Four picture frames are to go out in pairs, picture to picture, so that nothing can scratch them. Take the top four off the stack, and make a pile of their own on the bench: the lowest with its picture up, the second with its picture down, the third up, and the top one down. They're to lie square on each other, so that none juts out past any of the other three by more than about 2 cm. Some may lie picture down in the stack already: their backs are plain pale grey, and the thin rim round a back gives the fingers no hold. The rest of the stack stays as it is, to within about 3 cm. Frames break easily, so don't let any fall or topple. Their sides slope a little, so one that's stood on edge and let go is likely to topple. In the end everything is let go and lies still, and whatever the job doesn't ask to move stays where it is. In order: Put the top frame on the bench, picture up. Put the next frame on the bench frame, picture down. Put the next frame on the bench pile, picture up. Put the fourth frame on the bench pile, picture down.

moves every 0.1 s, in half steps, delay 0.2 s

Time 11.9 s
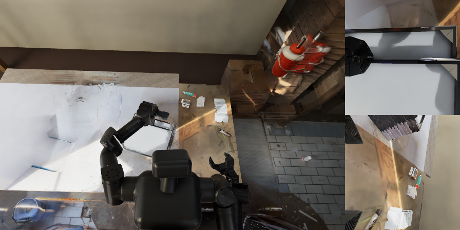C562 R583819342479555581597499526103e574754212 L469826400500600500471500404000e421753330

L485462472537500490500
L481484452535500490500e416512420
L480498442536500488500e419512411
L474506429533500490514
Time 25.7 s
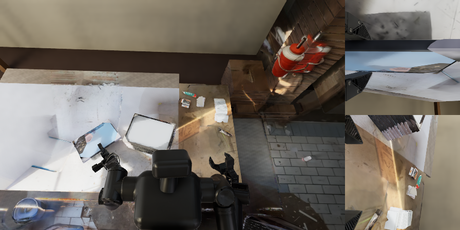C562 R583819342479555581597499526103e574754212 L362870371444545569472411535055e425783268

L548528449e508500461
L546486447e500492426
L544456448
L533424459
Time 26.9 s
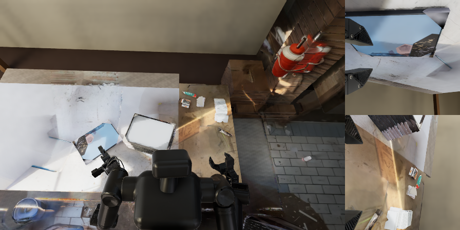C562 R583819342479555581597499526103e574754212 L373844358444546569471411535041e422776242

L507512495
L506510497
L504506496
L502504498
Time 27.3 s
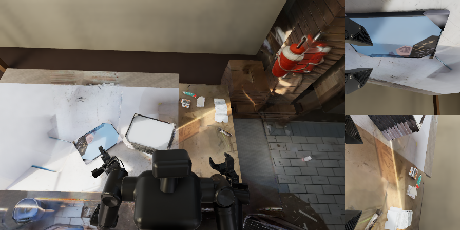C562 R583819342479555581597499526103e574754212 L373845358444546569471411536041e422776242

hold
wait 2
L502500500481516524500
L500500500463532546500
L500500502449544563500
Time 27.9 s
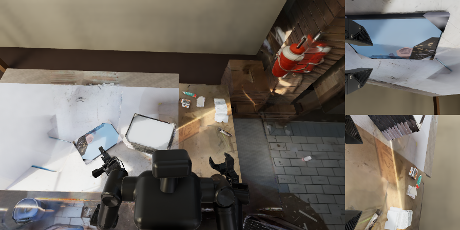C562 R583819342479555581597499526103e574754212 L374845357444547568477412542041e419775243

L498498504444550570500
L499498506442554574500
L497498506442552574500
L497498506442552574500e428458532
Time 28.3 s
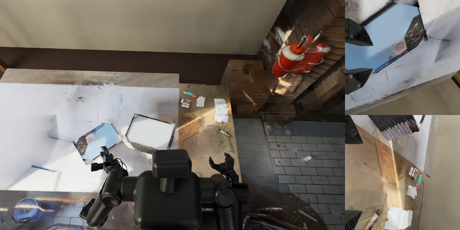C562 R583819342479555581597499526103e574754212 L374846357444548568534438571041e405770247

L495496506442552574500e430452531
L492494503442552574500
L493492505444552574500
L495488510451548565500
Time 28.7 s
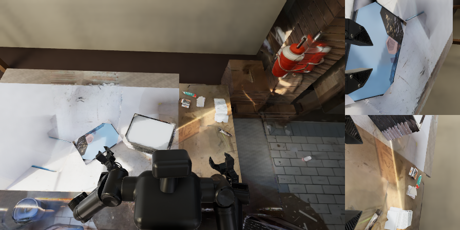C562 R583819342479555581597499526103e574754212 L374847356444548568574492567041e393762253

L497490510456542558500
L517476532472528537500
L537462552488518519500
L549454564495514511500
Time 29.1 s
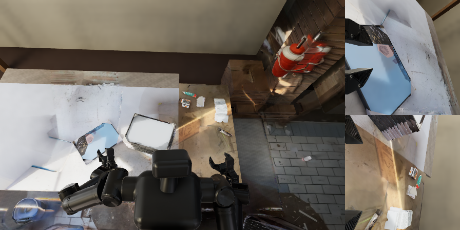C562 R583819342479555581597499526103e574754212 L374846357444548567581549532041e382752263

L530468541497508508500
L531468544497510506491
L537468546491512509491
L546458559493514511493e505510525
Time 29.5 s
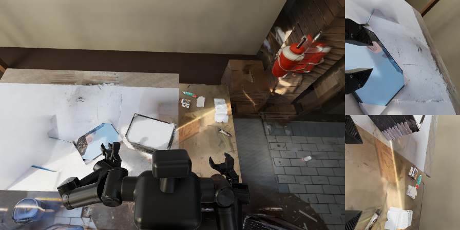C562 R583819342479555581597499526103e574754212 L381841365446548569580555525040e381751268

L531466544497508508500e506510515
L534470542497508506495
L539468546493512507500
L550458560493516509500
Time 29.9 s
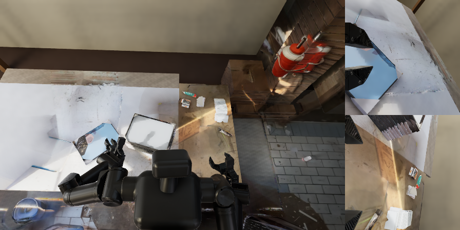C562 R583819342479555581597499526103e574754212 L388835372447548570577562515032e381752272

L533468544495510506500
L538472542496510504495
L545472547493514507495
L556464558493518509500
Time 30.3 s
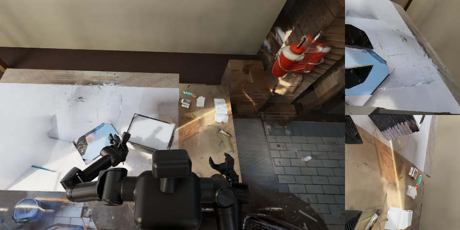C562 R583819342479555581597499526103e574754212 L395830380450550571574567505028e383754278

L538470542497512506500
L542474543496514504495
L552482544491518507495
L562476555491520509500e527518547
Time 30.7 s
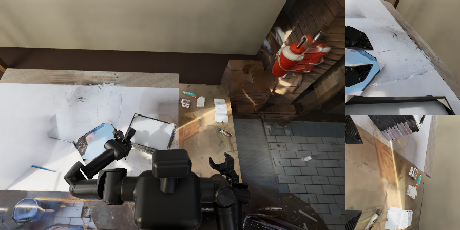C562 R583819342479555581597499526103e574754212 L403826388455552572570571492023e386756285

L564478555489526507495
L564480555489530505500
L540480541494520503500
L536482536492522503495
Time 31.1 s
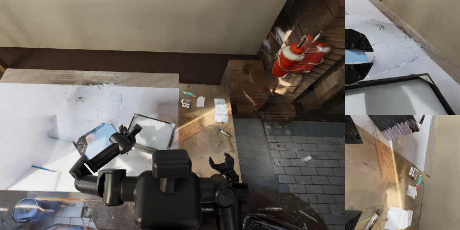C562 R583819342479555581597499526103e574754212 L416825397466557574563573473017e389757294

L544488537486530502500
L544482541485534504494
L540478543487534505500
L536480538486534502500
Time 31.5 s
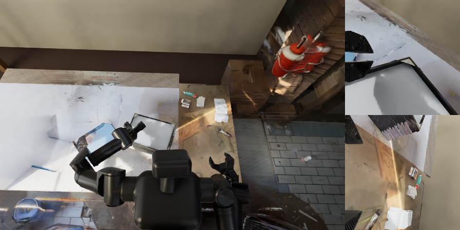C562 R583819342479555581597499526103e574754212 L425824403479565573555570454012e388752302

L534482538484532502500
L530482537483532506500
L534482536483532506500
L537482532483532506500
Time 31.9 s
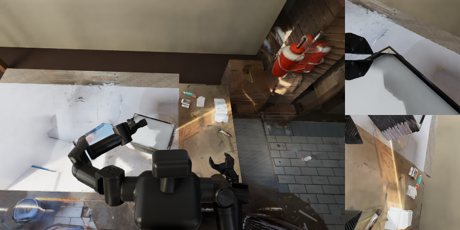C562 R583819342479555581597499526103e574754212 L433823408495575566540562433009e388743310

L539484532483532506500
L543486533483530508500
L545486533481530508500
L555486532481530508492
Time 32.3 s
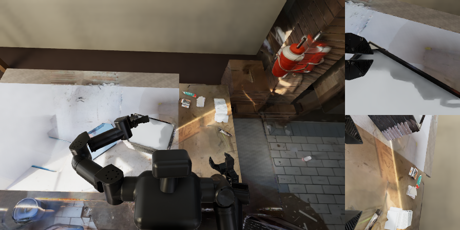C562 R583819342479555581597499526103e574754212 L441823412506584554520552417009e391737318

L553486532481528510492
L565490529481528512500
L571492530480526514500e574492560
L552492522489518509500e554498538
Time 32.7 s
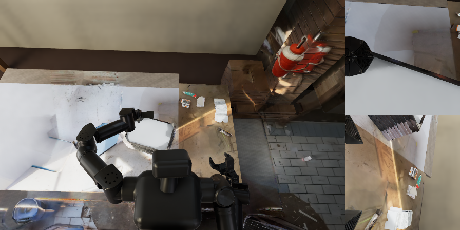C562 R583819342479555581597499526103e574754212 L450822416510591540502540408000e398733327

L554502518489516507500
L551510514485516508500
L559506516485516508500
L547504513489514507500
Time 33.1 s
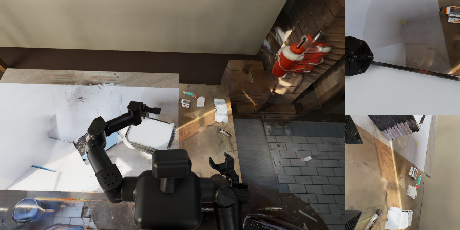C562 R583819342479555581597499526103e574754212 L461823419508596528487529405000e409732335

L537504512491510505500
L529504507492508503500
L523502507494506503500
L520502504496506504500
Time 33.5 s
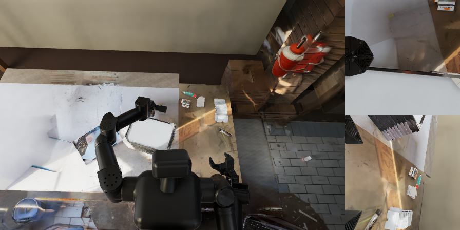C562 R583819342479555581597499526103e574754212 L470824421506598519477520405000e422731341

L518502504496506504500
L516502504496504502500
L515502506498504502500
L516502504496504502500
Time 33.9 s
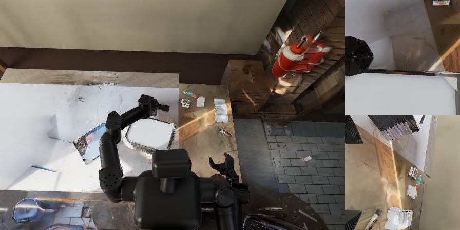C562 R583819342479555581597499526103e574754212 L473825422505599515474516405000e428731343

L510502501
L504500500
hold
hold
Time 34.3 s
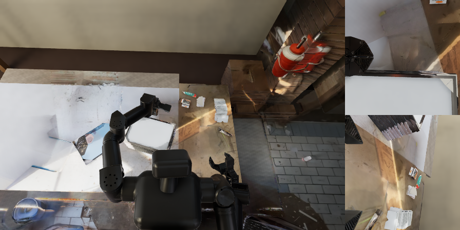C562 R583819342479555581597499526103e574754212 L475825423504599513472514405000e433732344

hold
L498526498
L496550496
L492550481496500504500
L491532471492500503500
L490514465487500505500
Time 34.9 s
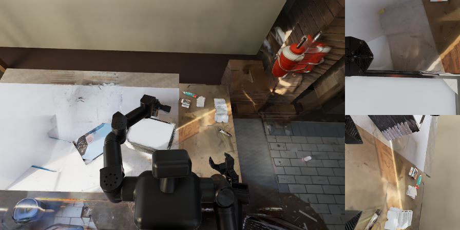C562 R583819342479555581597499526103e574754212 L475831422504599513472514405000e434734343

L488510460483500506500
L485506456481500506500
L485506450481500506500
L483504450487500505500
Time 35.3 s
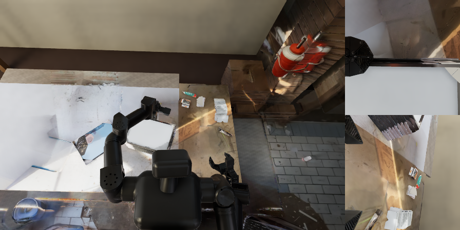C562 R583819342479555581597499526103e574754212 L473834414500600502471502404000e433735343

L481500450492500501500
L480498447498500500500
L479496449506500499500
L486474462517500496500e413498470
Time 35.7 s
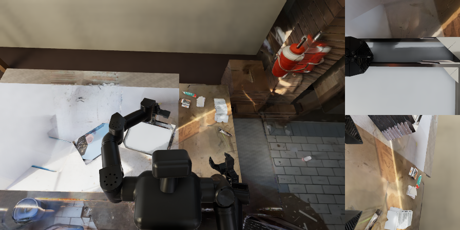C562 R583819342479555581597499526103e574754212 L470834405499600496472496404000e428734342

L488452477523500492500e411494466
L494450477532500487500
L491458473536500488500
L485478456536502488500
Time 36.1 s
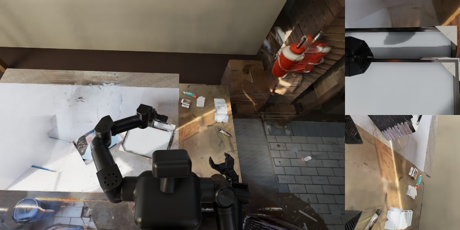C562 R583819342479555581597499526103e574754212 L468826399503599514472514405000e410733335

L482492448536500488500
L477502431534500488514
L478502421533500490505
L482508442519500494500
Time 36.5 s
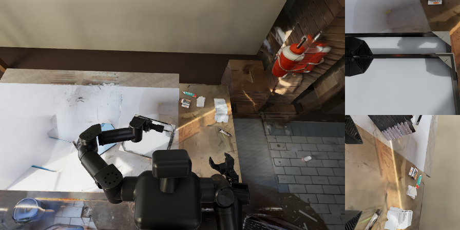C562 R583819342479555581597499526103e574754212 L466822391512591541474542413001e395735324

L483510438515500494500
L478500441527500493500
L479508433519500494505
L480514427517500494506
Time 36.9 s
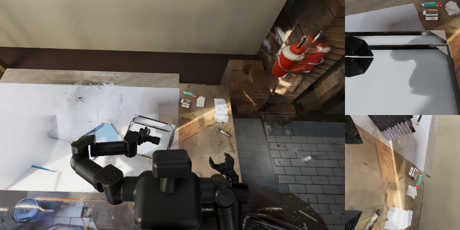C562 R583819342479555581597499526103e574754212 L463821383516582555476557421001e387738313

L477502431525500493506
L478512425519500494505
L476512427519498494506e477510431
L476508425525498493505e480508427
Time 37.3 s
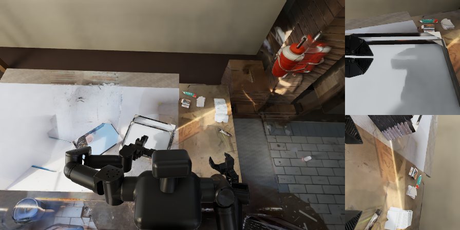C562 R583819342479555581597499526103e574754212 L459821369521569569480572434003e380740299

L478516425517500494500
L478518425519500494500
L478506429529500491500
L481516436517500494500
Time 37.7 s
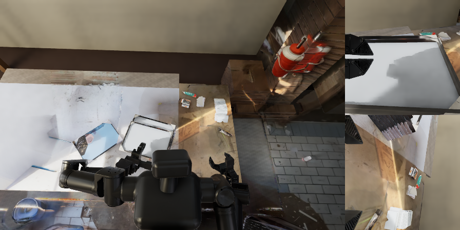C562 R583819342479555581597499526103e574754212 L456820358524552582485585450006e377741288

L479522435517500496515
L479514435529500491515
L482524442517500496512
L485534450519500496528
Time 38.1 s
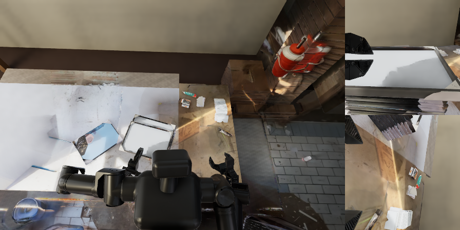C562 R583819342479555581597499526103e574754212 L452821346527533590491594468016e377744282

L489534455533500490525
L492560465533500490532
L500568486533500490521
L509544525525500493513
